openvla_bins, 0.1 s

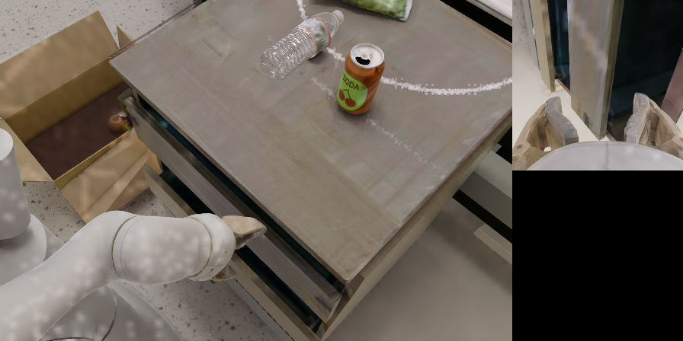R -20 131 774, 50 13 85, 54 -82 -19, 79. Camera 670, 0 -51 -86

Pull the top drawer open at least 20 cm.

133 129 140 127 128 127 121
